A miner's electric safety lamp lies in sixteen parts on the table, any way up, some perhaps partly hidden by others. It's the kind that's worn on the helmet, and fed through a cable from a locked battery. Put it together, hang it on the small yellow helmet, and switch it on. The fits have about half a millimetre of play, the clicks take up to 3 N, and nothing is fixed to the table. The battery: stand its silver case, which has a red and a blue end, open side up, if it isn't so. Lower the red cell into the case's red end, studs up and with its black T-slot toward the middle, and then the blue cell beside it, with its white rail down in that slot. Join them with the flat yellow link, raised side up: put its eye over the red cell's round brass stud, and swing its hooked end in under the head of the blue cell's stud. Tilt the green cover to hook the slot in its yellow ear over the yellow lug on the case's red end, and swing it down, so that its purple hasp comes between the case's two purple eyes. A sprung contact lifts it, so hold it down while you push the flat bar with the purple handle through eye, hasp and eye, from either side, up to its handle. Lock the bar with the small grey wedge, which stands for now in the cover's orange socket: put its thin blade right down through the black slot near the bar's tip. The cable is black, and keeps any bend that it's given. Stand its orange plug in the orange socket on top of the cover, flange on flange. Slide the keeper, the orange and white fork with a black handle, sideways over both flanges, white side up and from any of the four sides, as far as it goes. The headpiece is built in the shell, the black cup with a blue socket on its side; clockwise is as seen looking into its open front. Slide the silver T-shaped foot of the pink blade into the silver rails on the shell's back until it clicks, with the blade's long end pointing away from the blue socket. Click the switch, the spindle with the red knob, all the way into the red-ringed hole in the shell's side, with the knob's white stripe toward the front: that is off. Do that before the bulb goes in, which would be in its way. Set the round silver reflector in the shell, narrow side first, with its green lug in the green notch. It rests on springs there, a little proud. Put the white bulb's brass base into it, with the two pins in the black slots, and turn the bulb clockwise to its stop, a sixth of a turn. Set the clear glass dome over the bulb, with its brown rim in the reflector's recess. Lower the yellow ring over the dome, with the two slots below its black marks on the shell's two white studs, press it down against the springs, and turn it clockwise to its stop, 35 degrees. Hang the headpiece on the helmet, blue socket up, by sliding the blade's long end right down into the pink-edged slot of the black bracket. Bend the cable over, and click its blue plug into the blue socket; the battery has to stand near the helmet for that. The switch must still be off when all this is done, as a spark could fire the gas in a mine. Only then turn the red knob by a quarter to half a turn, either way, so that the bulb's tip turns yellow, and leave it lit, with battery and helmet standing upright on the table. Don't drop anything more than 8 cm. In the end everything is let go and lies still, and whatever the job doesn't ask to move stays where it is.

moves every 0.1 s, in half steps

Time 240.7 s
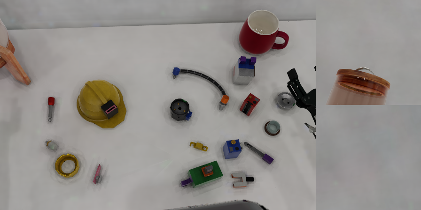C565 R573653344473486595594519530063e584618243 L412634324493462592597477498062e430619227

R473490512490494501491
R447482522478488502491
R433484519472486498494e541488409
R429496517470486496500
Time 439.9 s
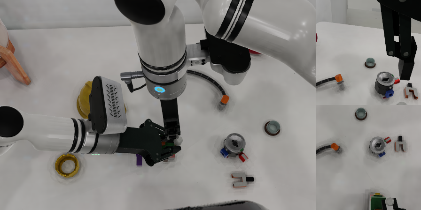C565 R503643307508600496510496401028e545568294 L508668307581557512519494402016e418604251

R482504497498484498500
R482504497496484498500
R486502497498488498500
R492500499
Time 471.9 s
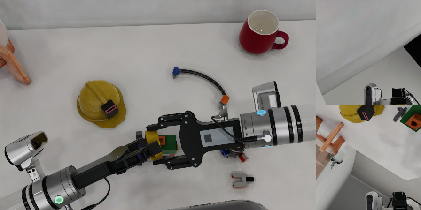C565 R495638297404526494519552417050e595611253 L498636297590483539507415448061e423616224

hold
L473506488
L448510478
R524480502 L463528485507498512468
R546460503 L494540494514500523468
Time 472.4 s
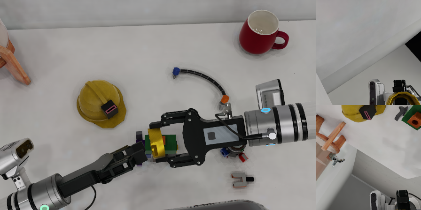C565 R498635298403525495518553417050e596610253 L492640294591486539511418444042e421616224

R540470501 L504528498509502517479
R546486505501502486490 L516526505511502519495
R561488508502502476490 L533534510516502527500
R551492510504502480490 L527524506511502519500
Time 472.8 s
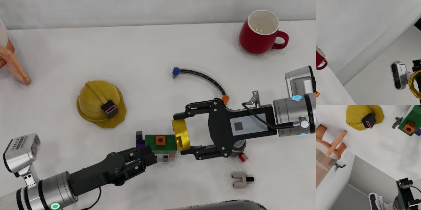C565 R507630299406534496522551417050e604604253 L496646296593497537523426437030e420615224

R539514507504502474490 L527526506512500521500
R535530509503502466490 L535538509516500529500
R537536515507502459490 L541542509520502533500
R535536515507502459490 L541542511518502531500
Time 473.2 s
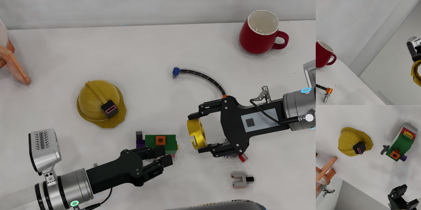C565 R514636301417555499531546417050e609597257 L503654297592512537536440429030e421616223

R533536516507502459490 L543540511518502531500
R533536516507502459490 L543540511520502533500
R533536516507500459490 L543540511520502533500
R533536516507500459490 L543540513518502531500
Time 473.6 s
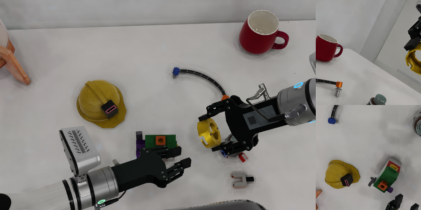C565 R520642304433574503540539417050e610590263 L511662299589526538546457422030e422616223

R533536516507500459490e490454553 L543540515520502531500
R533534516507500459490e482456555 L543538515520502533500
R533532518507502459490 L543538513520502533500
R531532516507502459490 L543534515522504532500
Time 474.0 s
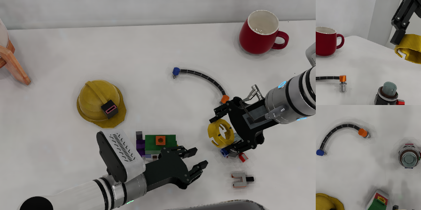C565 R528651307460592507548527417050e605582275 L521673301580543542553482417030e425617227

R531532516507500459490 L543534517520502531500
R529532516505500460490 L542530519524504530500
R529532516505502460490 L521512518520506521500
R527532516505502462490 L508512503507500510500e529516480
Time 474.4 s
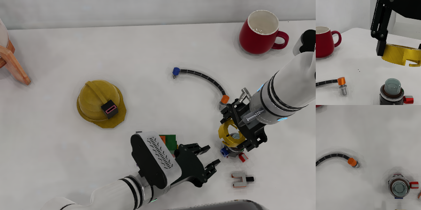C565 R535658310489599510553515416050e594579285 L527678304573550546553500415030e429618232

R527534516505500462490 L502506498
R527536516505502460490
R521536512504502468490 L496502502
R515532509502500476490 L498502500
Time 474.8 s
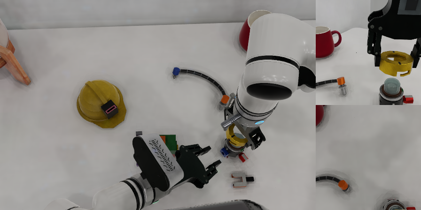C565 R540665313513598513554504416050e580580291 L527678304573550546553501415030e429618231

R515528507503502482490
R508518503501502488490
R504516502502500494490
R504516502 Le493494513
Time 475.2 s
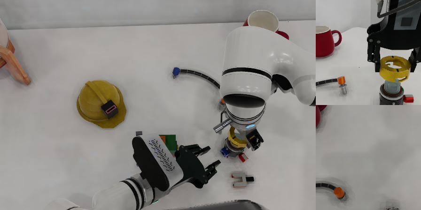C565 R541669314520597514554501416050e575582292 L527678304573550546554500416030e429618231

R502516500 Le493494515
R504516500
R504518500
R504518500
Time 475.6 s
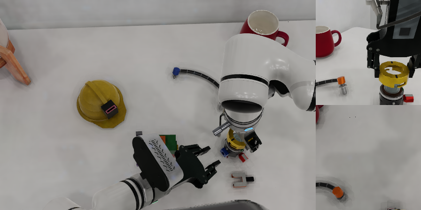C565 R541672314520597514554501416050e575583291 L527678304573550546553501415030e428617233

R504512500
R504506500
R504502500
hold
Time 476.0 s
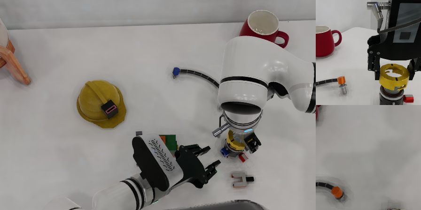C565 R541673314520597514554501416050e575584291 L527678304573550546553501415030e428617233

hold
L504506502
L506510504
L506508504
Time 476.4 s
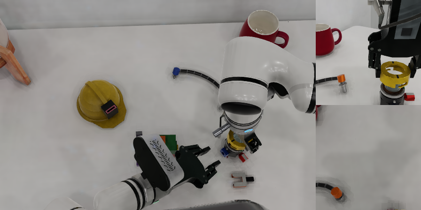C565 R542673314520597514554501416050e575584291 L527680304573550546553501415030e429617235

L508506503
L508508505
L508506503
L508506503
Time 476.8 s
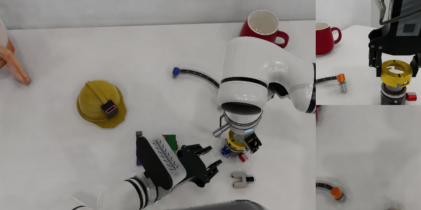C565 R542673314520597514554501416050e575584291 L528681305573550547553501415030e429616238

L508510503
L506508506
L505508508
L506510506
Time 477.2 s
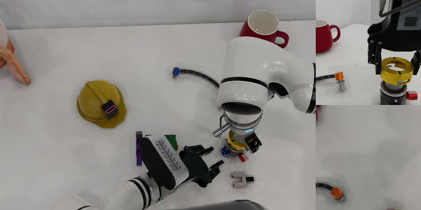C565 R542673314520597514554501416050e575584291 L530683305573550546553500415030e430614243

L506506506
L508506505
L510508505
L508506505
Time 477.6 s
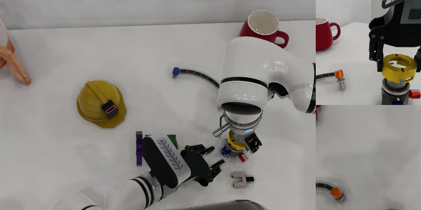C565 R542673314520597514554501416050e575584291 L531686307573550546554501416030e432613248

L510504505e513500507
L512508503e514502505
L512506503
L512504503
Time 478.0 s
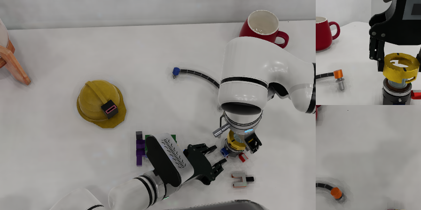C565 R542673314520597514554501416050e575584291 L532687308573550547554501416030e435613250

L512504505
L512504505
L512504505
L514504505
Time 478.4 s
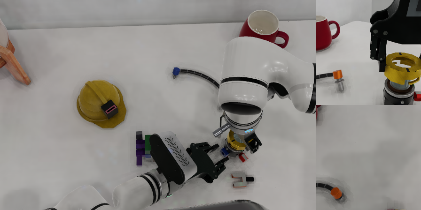C565 R542673314520597514554501416050e575584291 L534689309573550547554501416030e437612252

L512504503
L508500499
L504500500
L504498500498500500479
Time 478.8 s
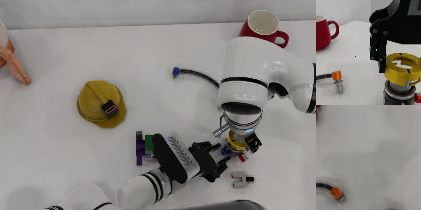C565 R542673314520597514554501416050e575584291 L535689309573550546553501415026e439612253

L504498498498500500479
L504498498500500500487
L500498500500500500491
L502498500500500498491
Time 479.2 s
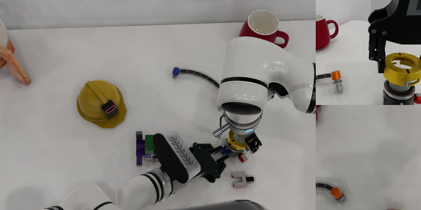C565 R542673314520597514554501416050e575584291 L535689309573551546553500415018e439612253

L502498500500500498491
hold
hold
hold
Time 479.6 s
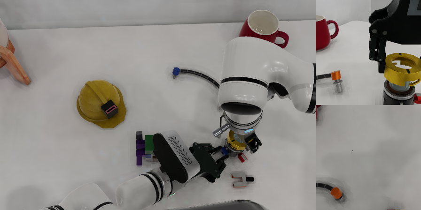C565 R542673314520597514554501416050e575584291 L535689309573550546553500415018e439612253

hold
R500502500
R500506500500502498490
R500506500
R498504500
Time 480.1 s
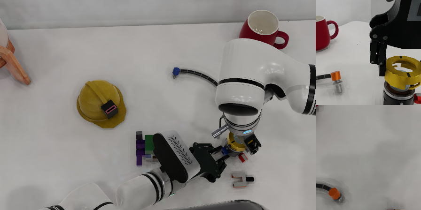C565 R542674313521597514553500415050e574585291 L535689309573550546553500415018e439612253

R498504502
R498506502
R498506502502502500490
R498506502
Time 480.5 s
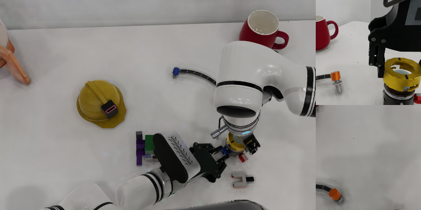C565 R542675314522596514552501415050e573585291 L535689309573550546553500415018e439612253

R498506500
R500506500
R500506500500502500490
R498506502
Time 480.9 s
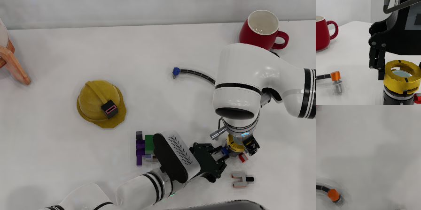C565 R542676314522596514552501414050e573586290 L535689309573550546553500415018e439612253

R498506502500502498490
R498506502
R496504500
hold
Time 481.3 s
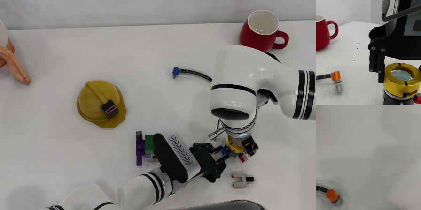C565 R542678313523596514551500414050e572587290 L535689309573550546553500415018e439612253

hold
hold
R498502504
R498504502
R500504500
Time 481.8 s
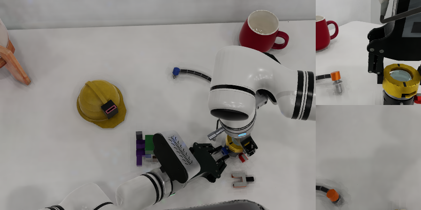C565 R542678314523596514551500414050e572587290 L535689309573550546553500415018e439612253

R500506500
R500506500
R500508498
R500508498
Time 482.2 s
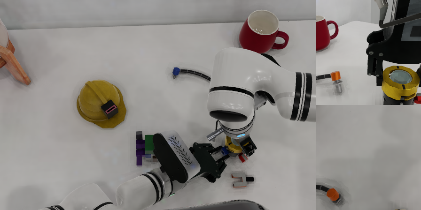C565 R541679314523596514551501414050e571587290 L535689309573550546553500415018e439612253

R502510500
R502510500
R502510498
R500510498
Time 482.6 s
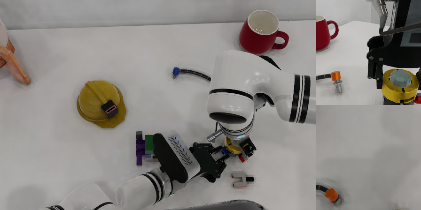C565 R542681314523596514551501414050e571588290 L535689309573550546553500415018e439612253

R500510498
R500510500
R502508500
R502508500
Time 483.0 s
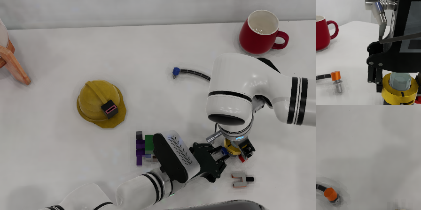C565 R541682314523596514551500414050e571589289 L535689309573550546553500415018e439612253

R502508500
R500506500
R502502500
hold
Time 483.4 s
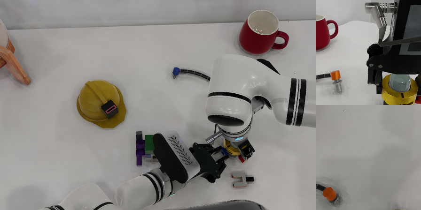C565 R541683314523596514551500414050e570589289 L535689309573551546553500415018e439612253

hold
R502502500502518500490
R502502498502534500490
R502502498500538500490
R502500498498538500490
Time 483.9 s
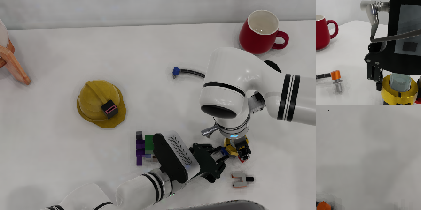C565 R542683314525596509531501405050e568590289 L535689309573551546553500415018e439612253

R502500498498540498490
R502500498498540498490
R502500498498540500490
R502500498500540500490
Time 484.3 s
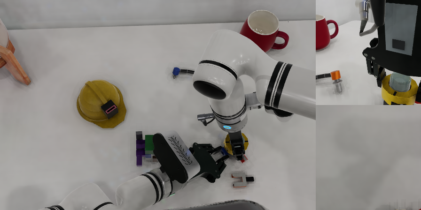C565 R542683313527596501502500400050e564590289 L535689309573551546553500415018e439612253

R502500498500540498490
R502500496498538498490
R502500498498522500490
R500500500500500500490
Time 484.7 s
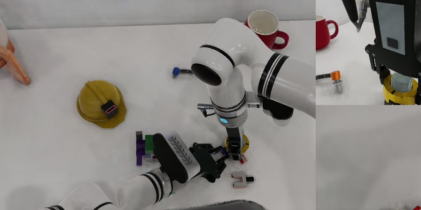C565 R542683313527596495483499401050e561590289 L535689309573550546553500415018e439612253

R500500500500500500490
hold
hold
hold
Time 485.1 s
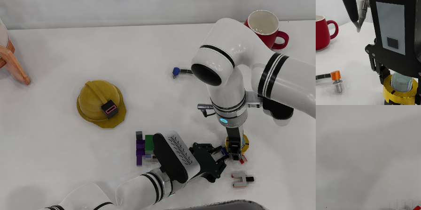C565 R542683313527596495483499401050e561590289 L535689309573550546553500415018e439612253

hold
R500500500500502500514
R500500500500502500513
R498500500500500500510
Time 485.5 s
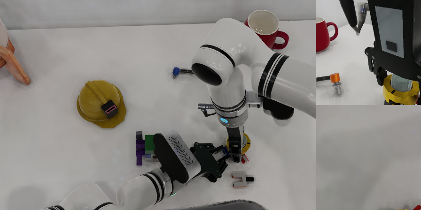C565 R542683313527596494482499402061e561590289 L536688309573550546553500415018e439612253

L496506500
L496506500
L498504500
hold
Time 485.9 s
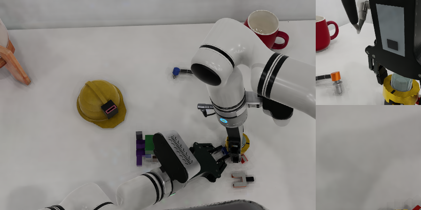C565 R542683313527596494483499402061e561590289 L535689309573550546553500415018e439612253

R492474501
R486450503
R483434509500500504500
R483430513502500506500
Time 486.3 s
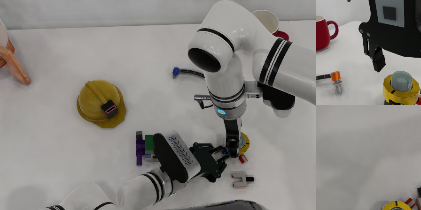C565 R539673313525597494483499402061e562586291 L535689309573550546553500415018e439612253

R491454511
R492458521503498514500 L498482500e484512477
R486450533504496526500 L498466500e473518458
R495452546508496531500 L494460498
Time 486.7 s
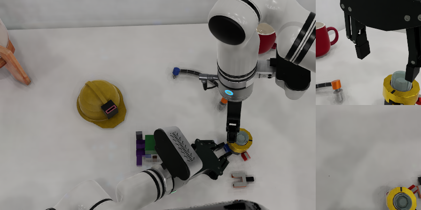C565 R535663319512599498486500401061e568581293 L536684310573550546553501415018e436614248

R495462542509498533500 L494464496
R502474530506500526500 L496478498
R503484520503500516500 L498494496
R501490512503500510500
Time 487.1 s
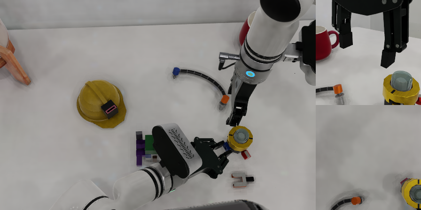C565 R535659324496600502487501401061e579580292 L535681309573551546553501415018e435616243

R499490510503500510500
R499490510501498510500
R501492510501500508500
R501494510501500508500
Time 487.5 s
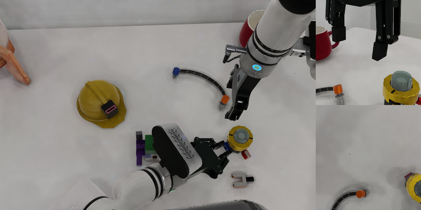C565 R534657327490599503488502401061e581580291 L535680309573550546553500415018e435616243

R502496504
hold
hold
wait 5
L495484492503512512490
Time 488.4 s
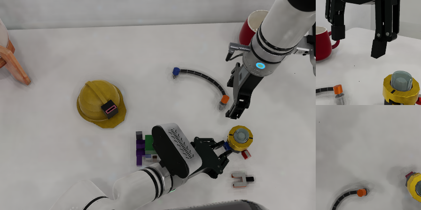C565 R534656327488599503488502401061e583580290 L535680309573551545552501414018e434616243

L491466487506522524490
L487458485508526527490
L485464483508526527490
L481466489510528527490e472460560
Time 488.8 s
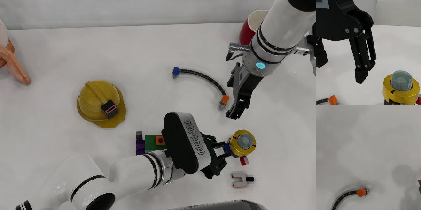C565 R534656327488599503488502401061e583580290 L532672306570562535534514407018e431613246

L477468492510528529490e473450572
L472472496510526531490
L472472498510526529490
L468472502510526529490
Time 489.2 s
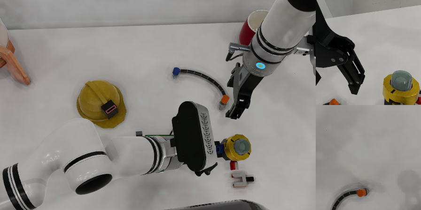C565 R534656327488599503488502401061e583580290 L527666304561574527512525404018e428603259

L464472505510524529490
L461472509510524529490
L459472511510524531490
L453470516510522531490
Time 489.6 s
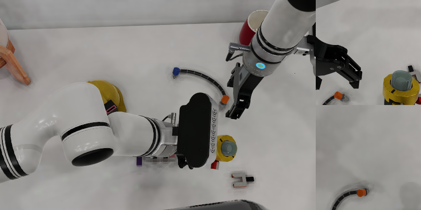C565 R534656327488599503488502401061e583580290 L519661305548585522490531405018e428591269

L451470518512522531490
L447472522512522531490
L450472524510522531490
L446474530510518531490
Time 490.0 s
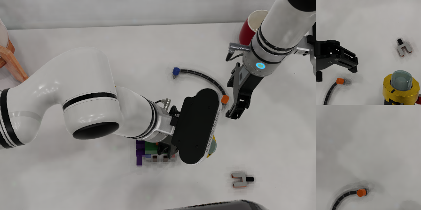C565 R534656327488599503488502401061e583580290 L509656308532592522467533412018e430579276

L442474532513518533490
R478502506503500514468 L440478535513518533490
R457504513506498528468 L440482535513518533490
R449506516509496535479 L439486539513516533490
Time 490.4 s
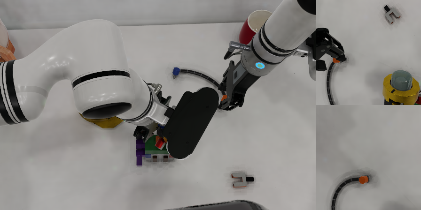C565 R528656329476597506490504401033e585583288 L497652314514595527448530420018e434570280

R447506514509496535500 L437490539513514533490
R447508512507498536500 L437498541513514535490
R445506512507498536500 L437504543513514535490
R447508512505498536500 L441514543513512535490
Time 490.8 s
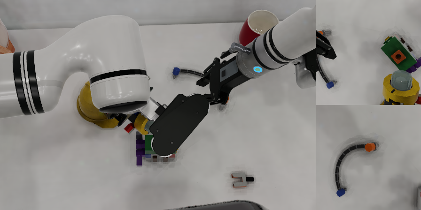C565 R517657332452587510492508401030e589590283 L484653322494594535433522429018e438566281

R447508512505496536500 L443522540513512535490
R468506506502500522500 L468514524508508521490
R466506507502502522500 L473518520505506518490
R455504513506498528500 L466526527508506521490
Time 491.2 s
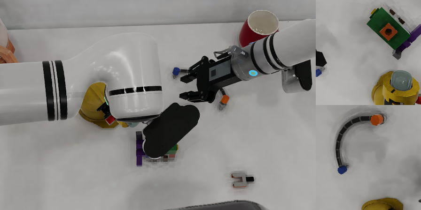C565 R509657334436576512493510401030e589596279 L476657327480589540426513434018e443568282

R468506506501500520500 L473520518505504516490
R470506506501500520500 L491518509502502506490
R465502511504498524500 L495522508
R466506507500500522500 L490524505502500504490
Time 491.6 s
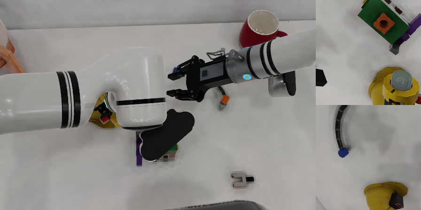C565 R503658336425565513493512401030e585600277 L474662329477588542424511436018e445570281

R478504502499500512500 L494514502
R480502503501500510500 L494512502
R478500506503500512500 L496512504
R480502503501500512500 L494512502
